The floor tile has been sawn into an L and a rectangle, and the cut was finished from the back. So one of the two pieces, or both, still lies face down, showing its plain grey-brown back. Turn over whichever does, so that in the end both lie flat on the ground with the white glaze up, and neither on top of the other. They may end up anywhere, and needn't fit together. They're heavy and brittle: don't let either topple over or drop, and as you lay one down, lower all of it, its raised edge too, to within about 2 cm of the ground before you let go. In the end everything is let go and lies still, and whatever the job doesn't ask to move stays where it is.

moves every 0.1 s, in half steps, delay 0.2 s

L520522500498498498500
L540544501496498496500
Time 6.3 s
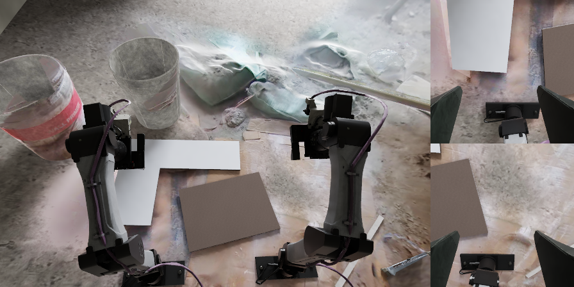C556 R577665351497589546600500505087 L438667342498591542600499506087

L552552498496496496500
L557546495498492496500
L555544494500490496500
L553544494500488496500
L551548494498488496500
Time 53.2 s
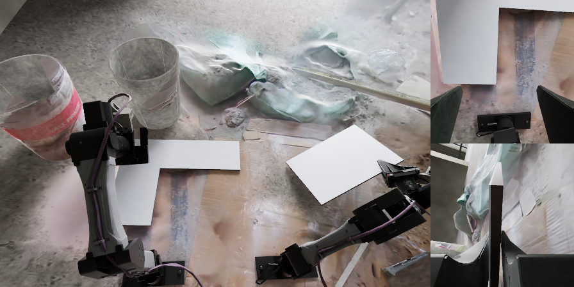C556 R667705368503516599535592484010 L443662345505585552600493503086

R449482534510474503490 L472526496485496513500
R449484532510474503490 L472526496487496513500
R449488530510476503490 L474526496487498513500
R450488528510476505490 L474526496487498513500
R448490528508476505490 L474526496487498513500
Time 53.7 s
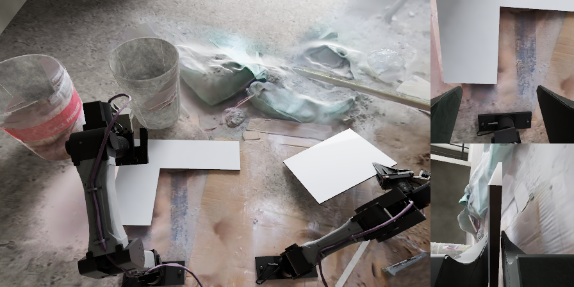C556 R666709369502517599529594483010 L443662345504586552600493504086

R446492526508476505490 L474526496487496513500
R446494526508478505490 L474526496487496513500
R446496526507478507490 L476522496489498511500
R446492526508476505490 L480520498489498509500
R446488526506476502490 L480518498489498509500
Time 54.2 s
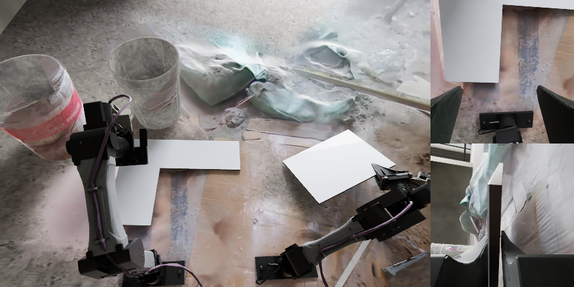C556 R666712369502516599526595484010 L442663345503586551600494504086

R446482526508476501490 L482518499489498509500
R446478526508476499490 L482518499489498507500
R446478526508476499490 L482516499491498507500
R446478526508476499490 L482516499491498507500
R446478526508476499490 L482516497491498509500
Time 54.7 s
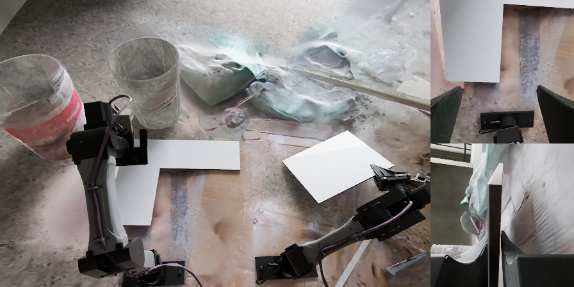C556 R666713369502517599524596483010 L442664345503587550600495504086

R446478526508476499490 L482516497491498509500
R448480522508478501490 L482516497491498509500
R457482513506480500490 L482516497491498507500
R468482501506484500490 L482516497491498507500
R476482496506486500491 L484514499491498507500
R476482496506486500490 L486514499492498505500
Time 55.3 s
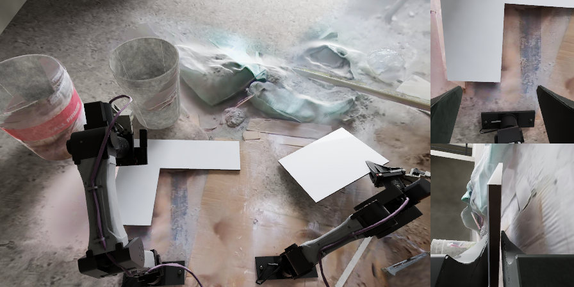C556 R662713373498516599525596485010 L441664345502587550600496504086

R476482496506486500490 L486514499492498505500
R476482496506486500490 L488512497494498505500
R476482496506486500490 L488510497494498505500
R478482496506486500490 L488510497494498505500
R478484496506486500490 L488510497494498505500
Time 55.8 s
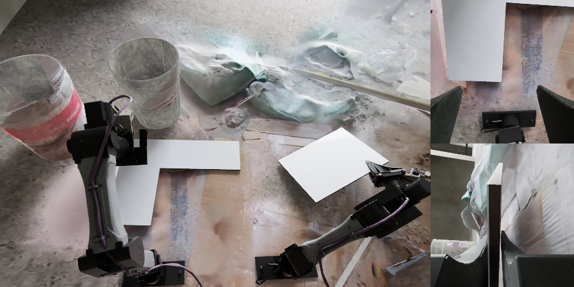C556 R662713373498516599525596485010 L441664345501587549600496504086

R480484496504488500491 L488510497494498503500
R482486497504490500491 L488510497494498503500
R484488497504492500491 L490510497494498503500
R486488497502492500491 L490510497494498505500
R486488497502492500491 L488510497494498505500
